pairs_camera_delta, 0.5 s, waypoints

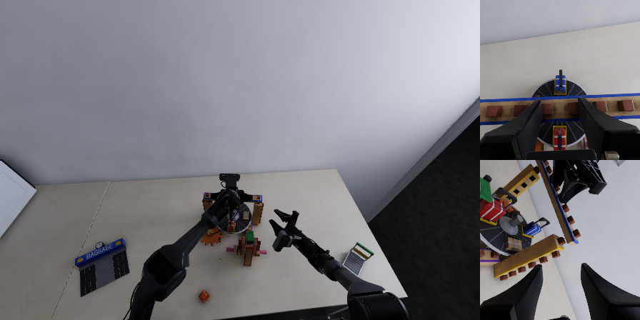R 143 236 833, -58 -46 67, 33 -89 -32, 45. L -31 152 871, 2 11 99, 100 4 -3, 45. Camera 971, 2 -69 -72

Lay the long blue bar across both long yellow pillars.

R: position x=+0 y=+0 z=+0 rotation rx=+0.0 ry=+0.0 rz=+0.1 grip=-1 | L: position x=+2 y=+2 z=-3 rotation rx=+1.0 ry=+0.0 rz=+0.7 grip=-13
